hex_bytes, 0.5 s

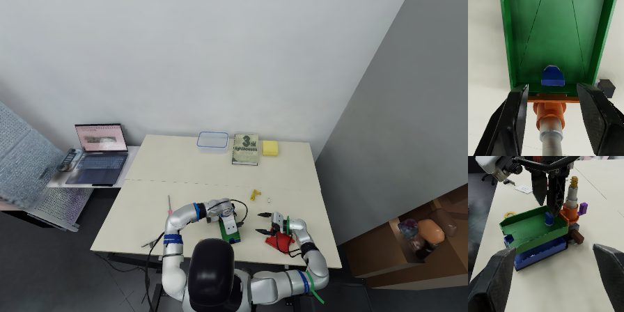R 94 876 303, -94 26 20, 21 -1 98, 60. L -52 921 333, 0 100 3, -96 0 -29, 37. Camera 1021, -2 79 62, 100 2 0

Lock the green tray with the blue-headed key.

80080080080080080042F80A7FE8948078058048AE
